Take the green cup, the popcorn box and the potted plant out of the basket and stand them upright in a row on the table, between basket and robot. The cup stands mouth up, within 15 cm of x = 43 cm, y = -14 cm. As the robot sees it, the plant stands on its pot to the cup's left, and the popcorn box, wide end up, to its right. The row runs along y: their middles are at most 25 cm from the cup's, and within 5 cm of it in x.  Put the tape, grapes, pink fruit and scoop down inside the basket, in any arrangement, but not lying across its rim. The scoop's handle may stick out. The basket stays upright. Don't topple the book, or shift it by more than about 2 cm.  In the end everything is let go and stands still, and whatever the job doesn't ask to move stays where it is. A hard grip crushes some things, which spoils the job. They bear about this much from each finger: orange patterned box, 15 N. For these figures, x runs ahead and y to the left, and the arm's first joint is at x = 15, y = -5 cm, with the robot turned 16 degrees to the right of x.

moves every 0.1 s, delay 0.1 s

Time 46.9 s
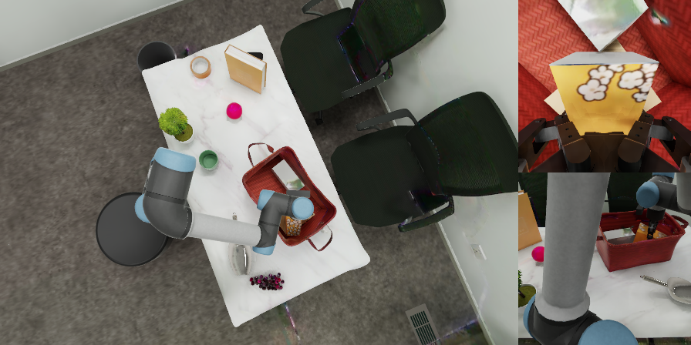C583 R534858247499600493600501496068

R501438508
R498423508501500501500
R494414507503499503500
R481412505507498506500
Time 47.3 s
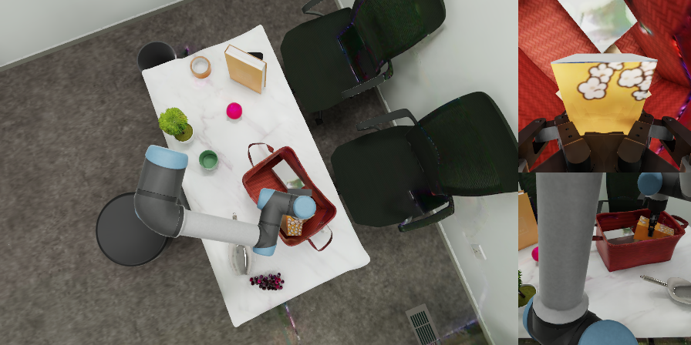C583 R534844248498600494600502496068

R482432503506498505500
R471433501509497507500
R460437499512496509500
R449436497514495511500
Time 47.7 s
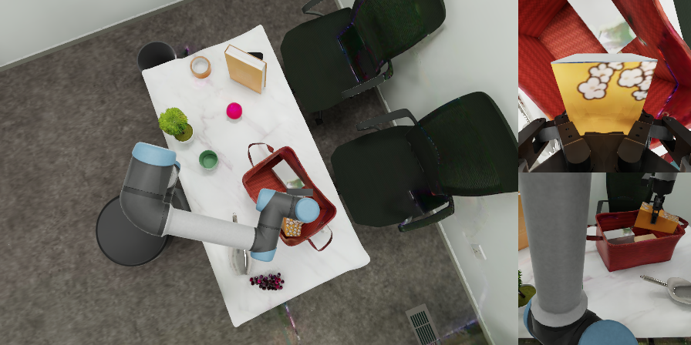C583 R530829249493600499600507498068

R438436496516495513500
R430438496517494514500
R444453497514496511500
R461467498510497507500
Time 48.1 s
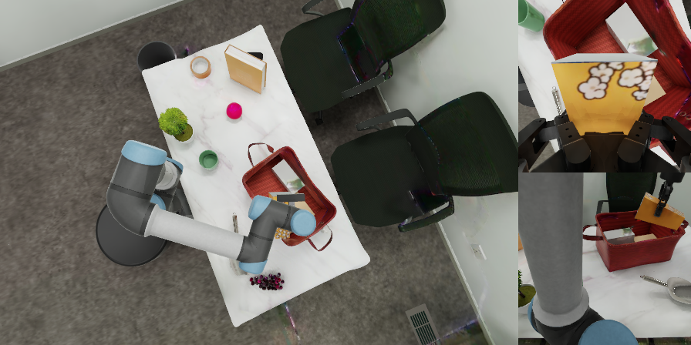C583 R514813248481597513598518504068

R477480499506498504500
R489488500503499502500
R495493500
R498495500
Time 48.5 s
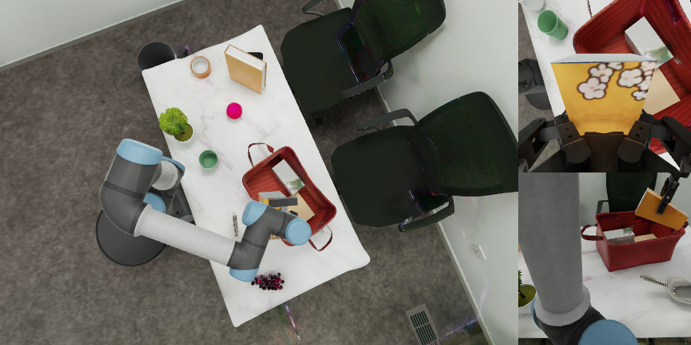C583 R509809248478596517597521507068

R499497500
R500498500
hold
hold
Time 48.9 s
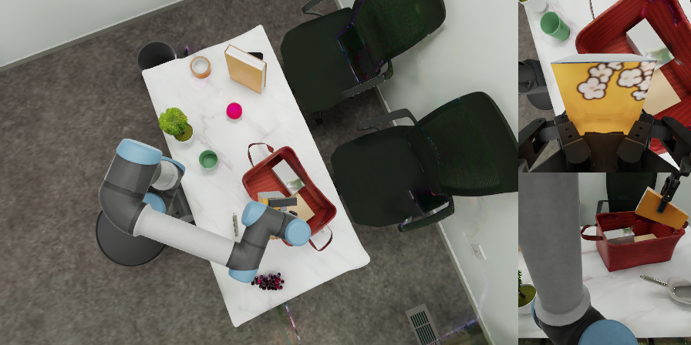C583 R508808248477596518597522507068

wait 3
R496503500501500500500
R484509501506499503500
R466516504513498506500
R445524509522498509500
R426529516531498511500
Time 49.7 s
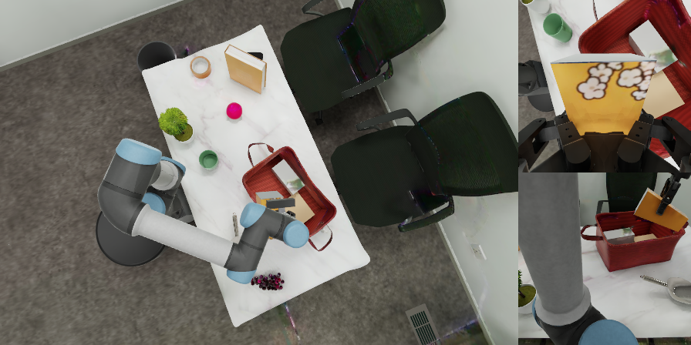C583 R504810248475594523597524509068

R412530526540500511500
R405527537548502509500
R405521547554506505500
R412513556557512500500
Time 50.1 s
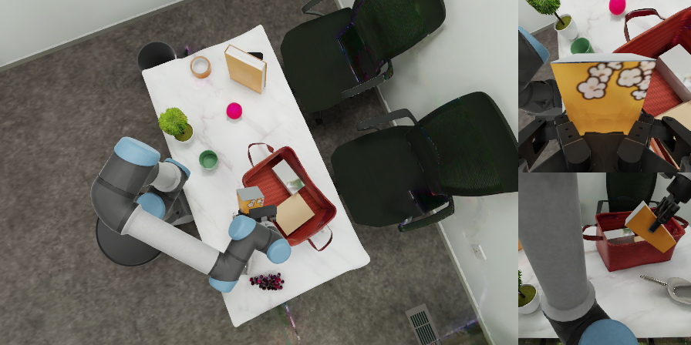C583 R483817254467578553594527519068

R425505562558517495500
R440497563556523491500
R457492561551527487500
R472489554545529486500
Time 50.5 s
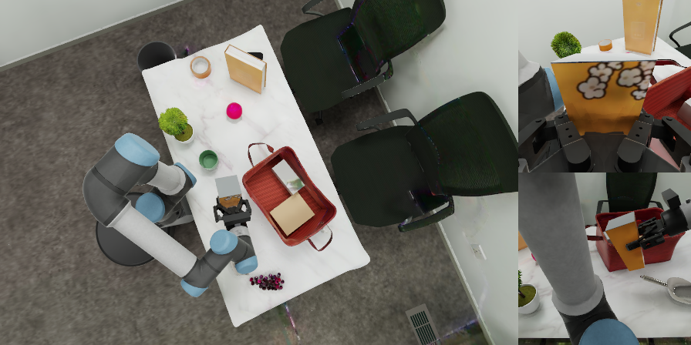C583 R466819267477550584597517517068

R485488545538529486500
R494489535530526488500
R499491525521520491500
R501494515513513494500
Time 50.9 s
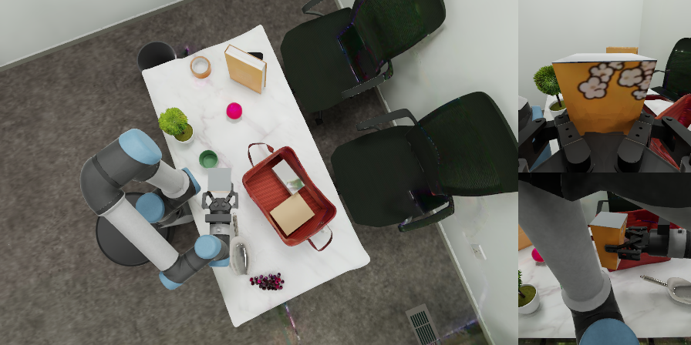C583 R461816279502520598600502497068

R501496509507508497500
R500498505504504498500
R500499503502502499500
hold
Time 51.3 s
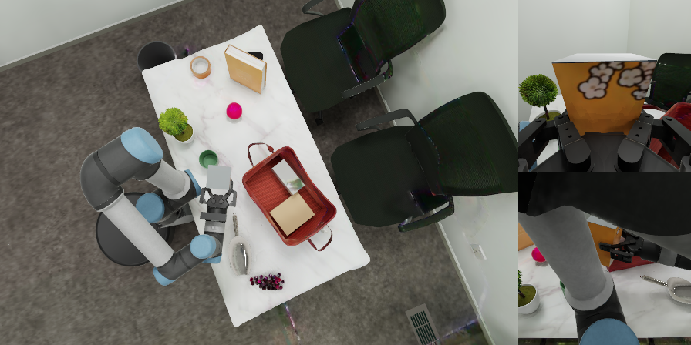C583 R462815281512512599599499488068

hold
hold
hold
hold
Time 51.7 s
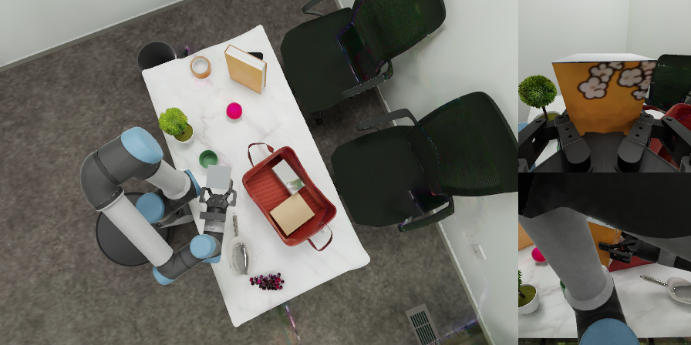C583 R461815282512511599599499488068

R501506498
R503520495
R505542492
R505564491
R504581493
R501591497
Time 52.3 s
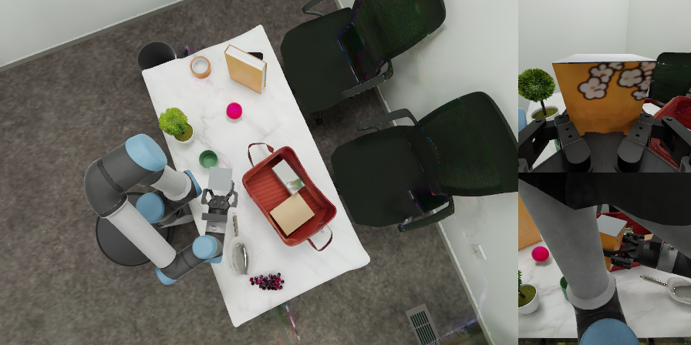C583 R462823280512511599599499488068

R498590503
R495581507
R494562509
R495541507
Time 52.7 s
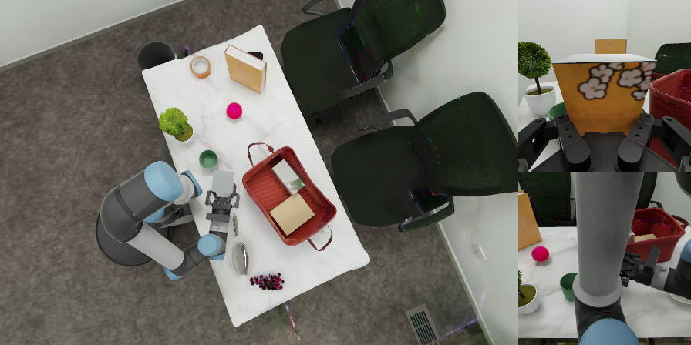C583 R462844280512511599599499488068

R496524505
R498513502
R499507501
R500504500
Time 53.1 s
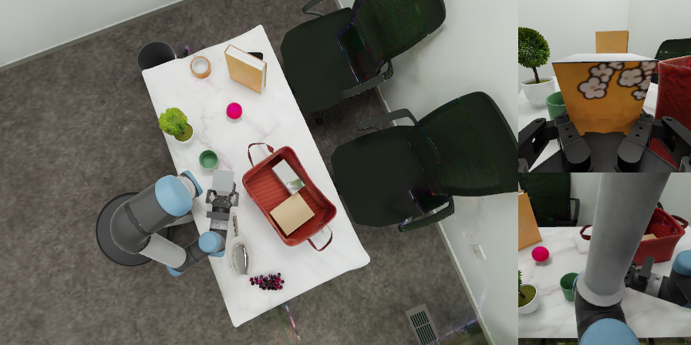C583 R461851282512511599599499488068

R500502500
hold
hold
hold
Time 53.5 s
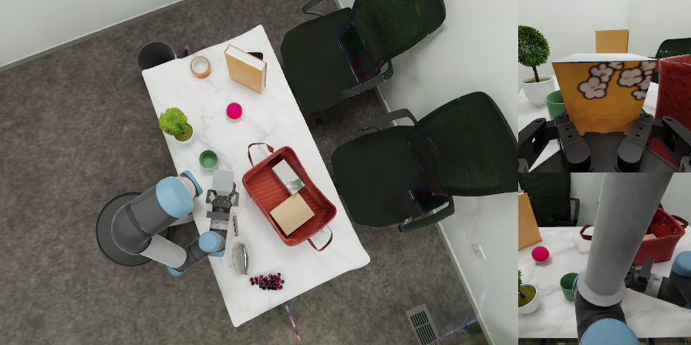C583 R461852282512511599599498488068

hold
R500500500
R500501500
R500502500
R500502500
R500503500
R500503500
R500503500
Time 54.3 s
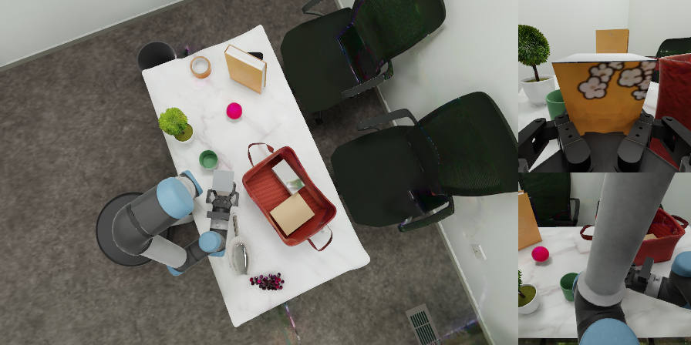C583 R461853282512512599599498488068

R500503500
R500503500
R500503500
R500503500
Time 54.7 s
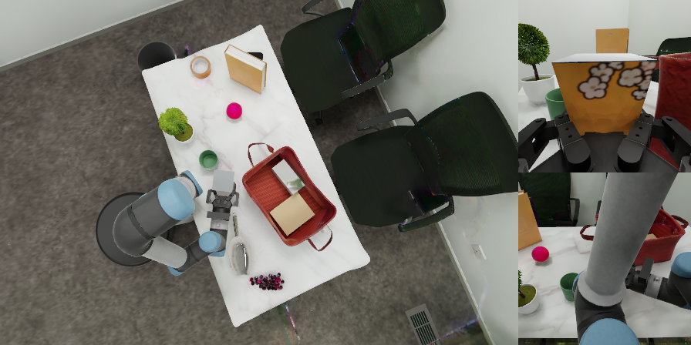C583 R462854282512512599599498488068

R500503501
R500503501
R500503501
R500500500
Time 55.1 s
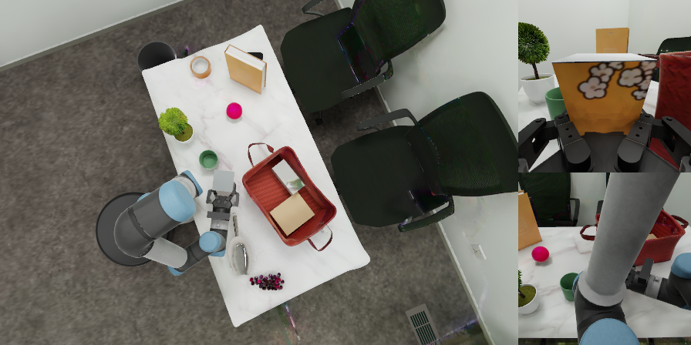C583 R462854282512512599599499488068

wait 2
R500498499
R500498499
R500498499500500500517
R500499499500500500517
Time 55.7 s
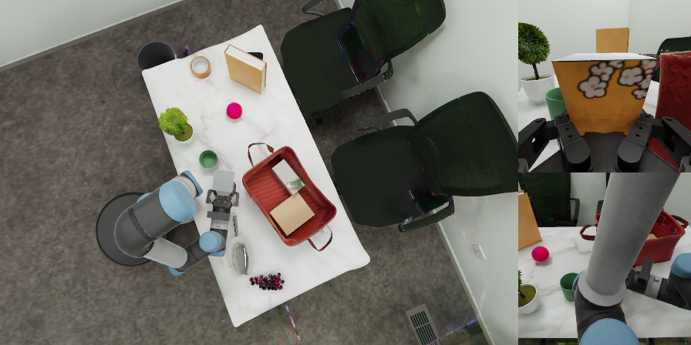C583 R461854282512511599599499488068

R500499499500500500517
R500500499500500500517
R499494490500500500507
R498489482
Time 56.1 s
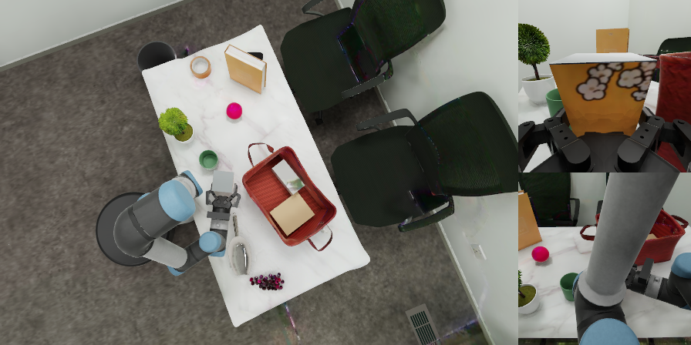C583 R461854281512511599599499488085

R496478465
R495470451
R495456452499497499500
R496445456497494498500
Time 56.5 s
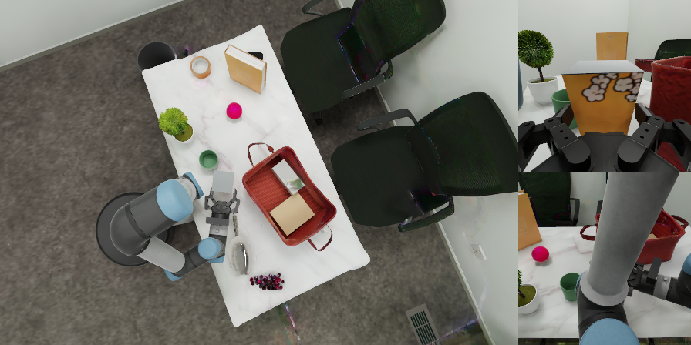C583 R460848273512511599599499488085

R499442472495487497500
R503443486492481495500
R506450497491477494500
R508457505490474494500
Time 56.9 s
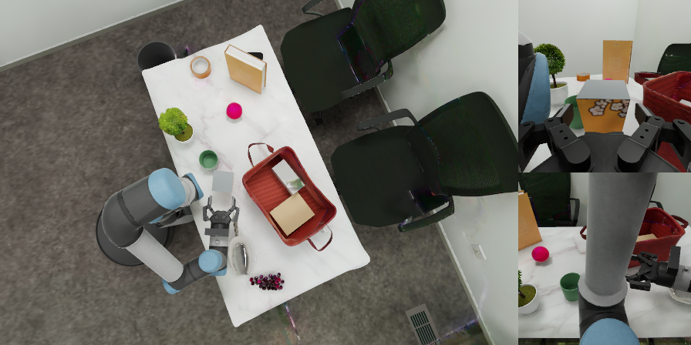C583 R460835266501516599600496500085

R510465509489472493460
R512471511489471493460
R513476513489471493460
R514480513489471493490
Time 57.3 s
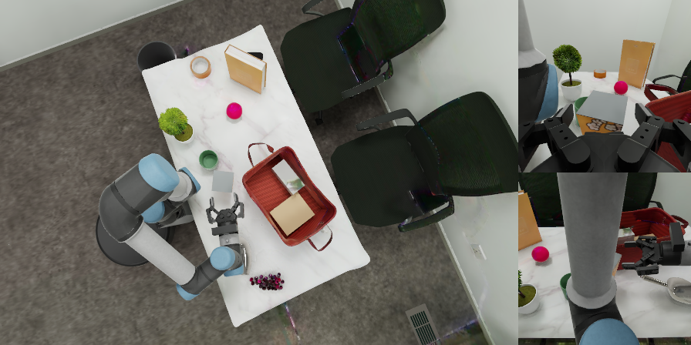C583 R463826268480526595597491523074

R511486511491478495468
R508492508494485497484
R504496505497491498500
R502499503498495499500
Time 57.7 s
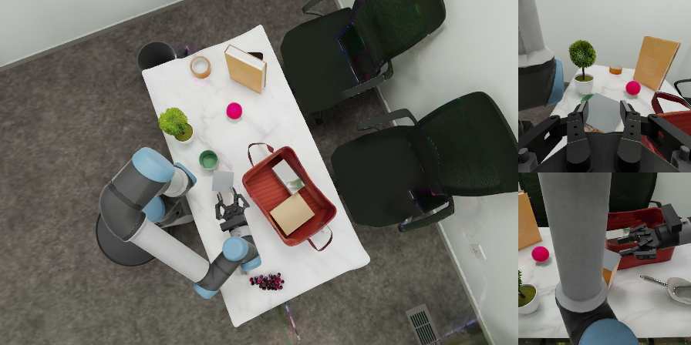C583 R465823270465533588591490540043

R501500502
hold
hold
hold
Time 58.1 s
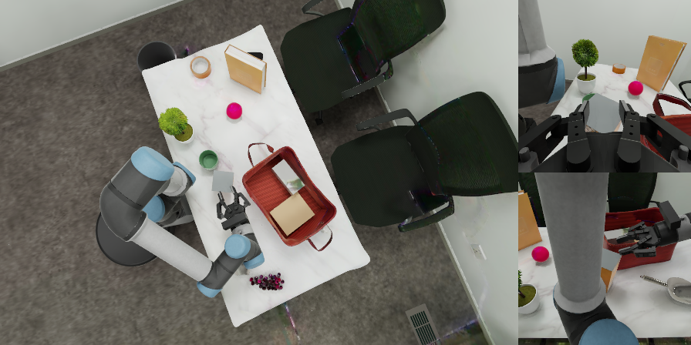C583 R465823270463534586590490542042

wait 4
R501500500
R502500502499497499500
R505500506498492498500
R509501511496486496500
R514501517493480494500
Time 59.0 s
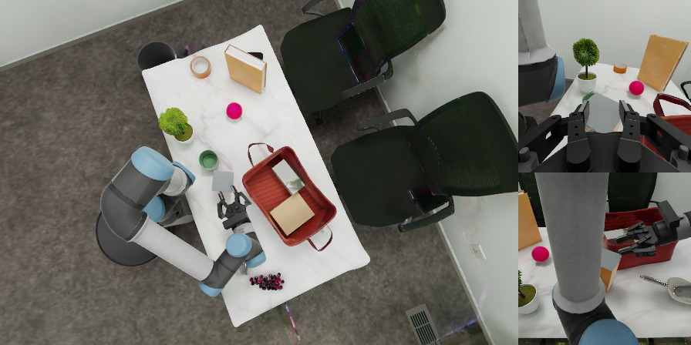C583 R466823271460535585588490546042

R519501524492474491500
R524501532490468489500
R528500542489463486500
R532499553489459484500
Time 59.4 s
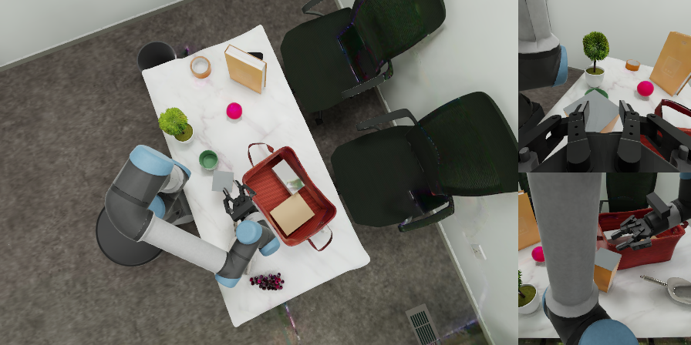C583 R471823277446545571575488565042

R534498566489456482500
R535497580489453480500
R533496596490450478500
R528494611491449476500
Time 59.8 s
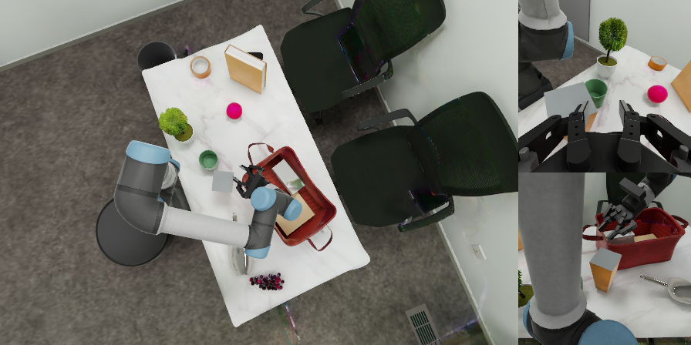C583 R478823290433558547548486586042

R520492626493448474500
R512493601495460480500
R503491611497460479500
R492488621499459479500
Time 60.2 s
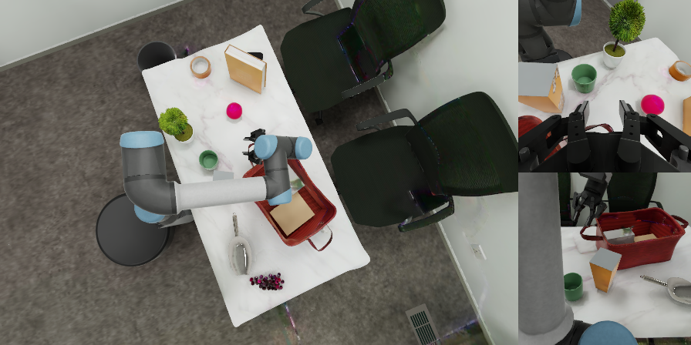C583 R485822316433573514507487599042

R490490597499468483500
R479488611501465482500
R467486621502463481500
R470488598502471485500
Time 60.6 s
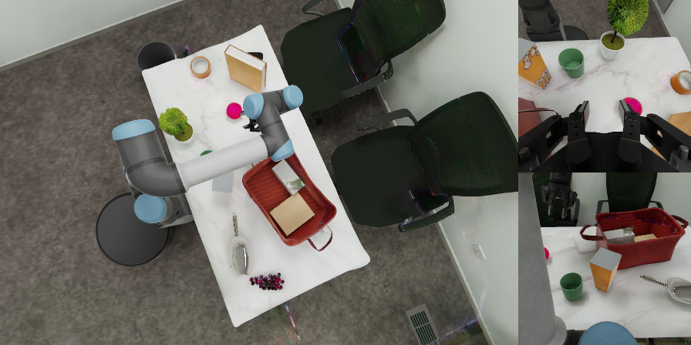C583 R482819346446584493472490595042

R458486609503468483500
R445484615505467483500
R453487591504474486500
R441485597505473486500
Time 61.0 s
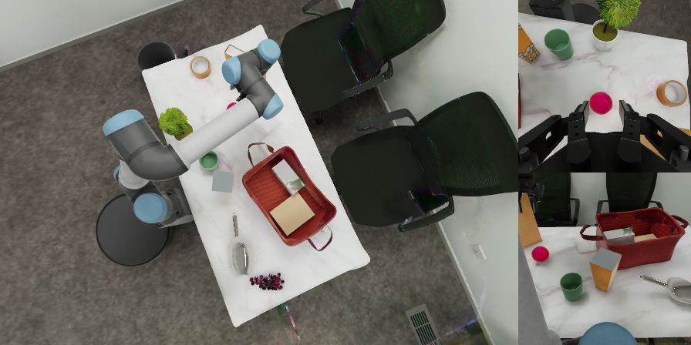C583 R474816369459590484450493586042

R432484596506473486500
R423483598507472486500
R419482593508473486500
R422484582507476488500
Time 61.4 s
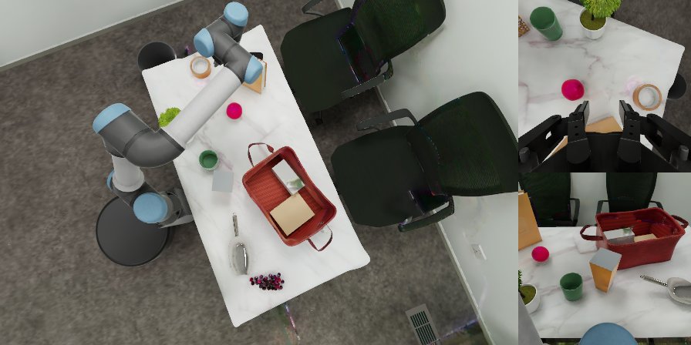C583 R457812395476595480429497570042

R432486566507480490500
R449489547505485493500
R466493530503491496500
R480496517502495498500
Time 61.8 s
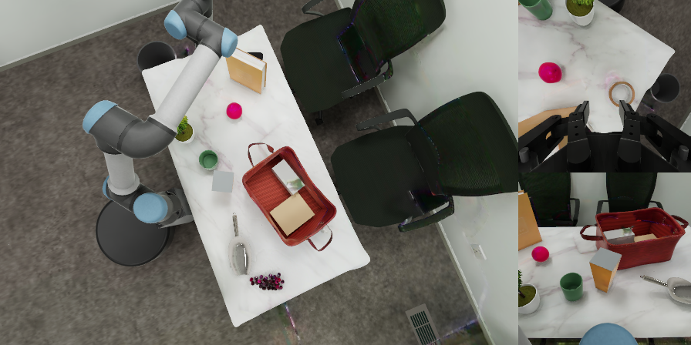C583 R443809409486597482419499559042

R490498509501497499500
R495499504
R498500502
R499500501
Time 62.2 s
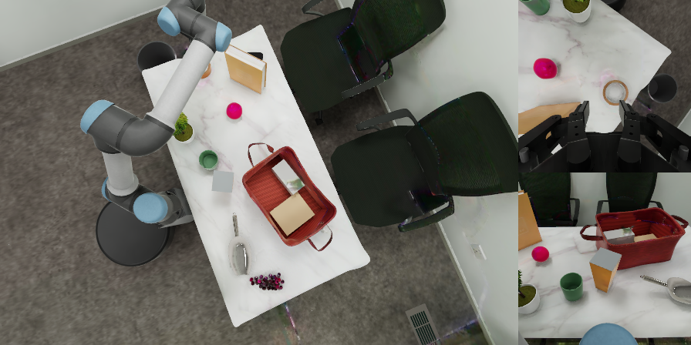C583 R440808412488598483417500556042

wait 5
R501511502
R503540506
R504579509
R504617508
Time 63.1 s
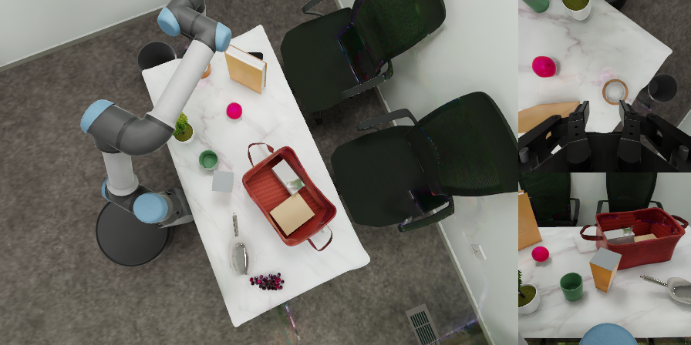C583 R440813413488598483417500556042

R502603505
R499616498
R496613492
R494598489
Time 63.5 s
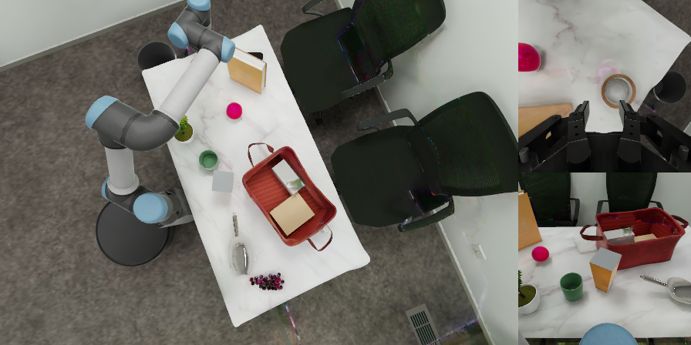C583 R441837415488598483417500556042

R495572490
R496545492
R497525495
R498513496
